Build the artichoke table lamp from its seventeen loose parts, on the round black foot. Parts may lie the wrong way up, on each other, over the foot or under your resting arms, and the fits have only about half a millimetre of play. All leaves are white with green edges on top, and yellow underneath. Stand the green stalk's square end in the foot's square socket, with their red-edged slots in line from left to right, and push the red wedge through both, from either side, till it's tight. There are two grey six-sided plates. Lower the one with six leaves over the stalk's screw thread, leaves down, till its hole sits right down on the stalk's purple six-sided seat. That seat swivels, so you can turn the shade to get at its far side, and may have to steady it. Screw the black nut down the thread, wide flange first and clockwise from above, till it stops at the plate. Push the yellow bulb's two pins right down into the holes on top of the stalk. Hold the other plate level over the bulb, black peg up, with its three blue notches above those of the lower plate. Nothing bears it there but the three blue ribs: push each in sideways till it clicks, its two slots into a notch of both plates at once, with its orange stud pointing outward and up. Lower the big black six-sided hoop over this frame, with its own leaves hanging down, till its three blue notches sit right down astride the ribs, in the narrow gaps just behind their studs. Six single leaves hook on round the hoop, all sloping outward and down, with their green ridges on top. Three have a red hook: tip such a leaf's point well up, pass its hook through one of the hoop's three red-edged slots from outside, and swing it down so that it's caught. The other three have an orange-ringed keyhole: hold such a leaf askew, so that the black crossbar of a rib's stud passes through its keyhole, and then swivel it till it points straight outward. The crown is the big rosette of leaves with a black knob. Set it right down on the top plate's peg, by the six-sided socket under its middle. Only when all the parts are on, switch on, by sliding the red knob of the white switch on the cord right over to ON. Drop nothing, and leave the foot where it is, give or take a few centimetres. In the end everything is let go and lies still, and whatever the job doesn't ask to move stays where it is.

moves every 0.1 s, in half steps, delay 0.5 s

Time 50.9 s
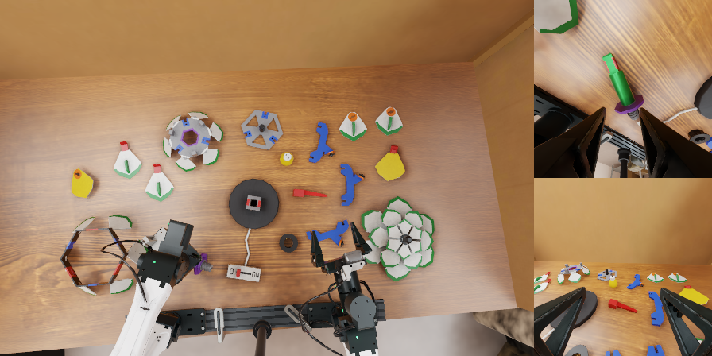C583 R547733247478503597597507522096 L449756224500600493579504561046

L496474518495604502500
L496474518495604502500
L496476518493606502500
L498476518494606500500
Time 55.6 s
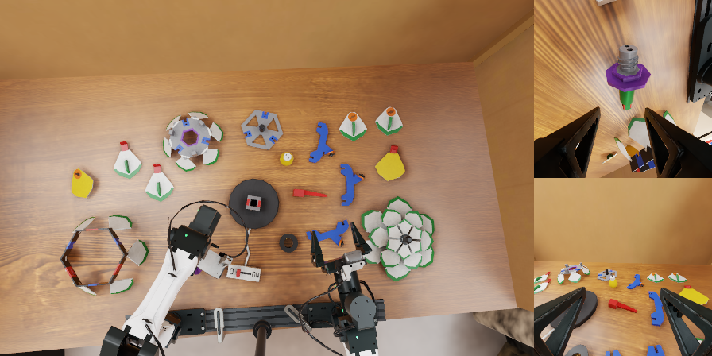C583 R547733247478503597597507522096 L448761229477596485460476411058

L490542486499498497500
L489540482
L489534483496498499492
L491532489498498499492
L491532489498498499495
L493526489
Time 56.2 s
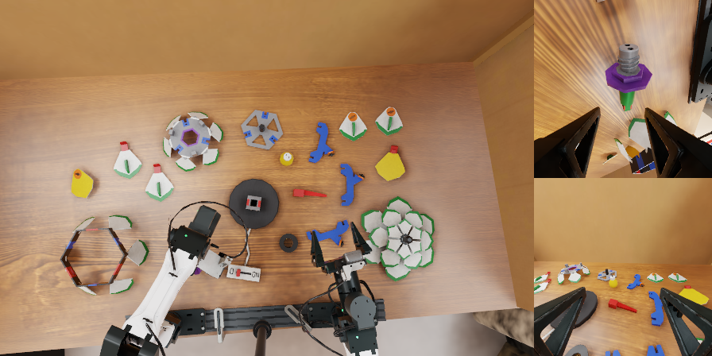C583 R547733247478503597597507522096 L448764228477596485460477411058

L494520492
L496516494
L496516494
L496516494
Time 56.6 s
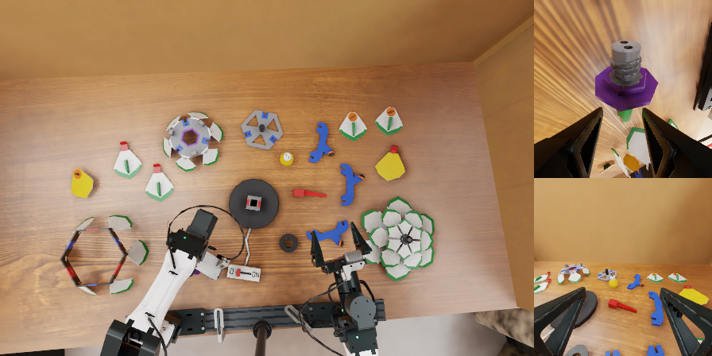C583 R547733247478503597597507522096 L445770226477596485461476411051

L496518494498498499500
L497512497
L499506497
hold
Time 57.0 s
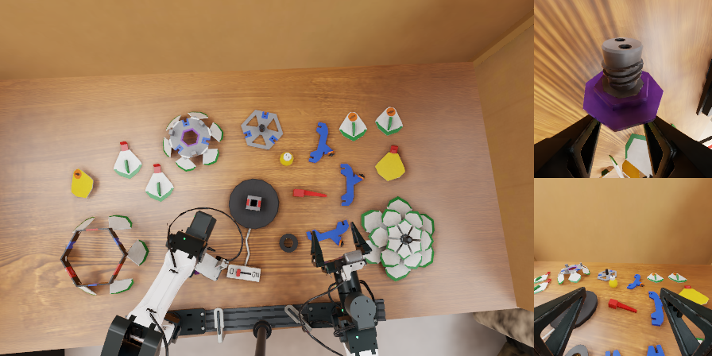C583 R547733247478503597597507522096 L444774225477596484461476411051

hold
hold
L501502498501500498460
L501502498501500498460
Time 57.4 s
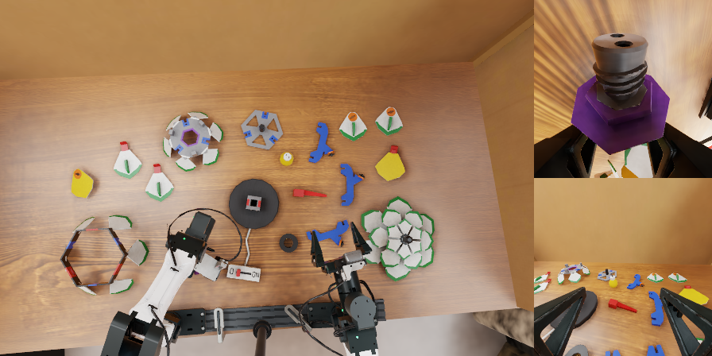C583 R547733247478503597597507522096 L444776224477596483462475411051

L501500498499500497471
L501500498499500497472
L503500499499500497472
hold
R489504500488498511500 L500488500
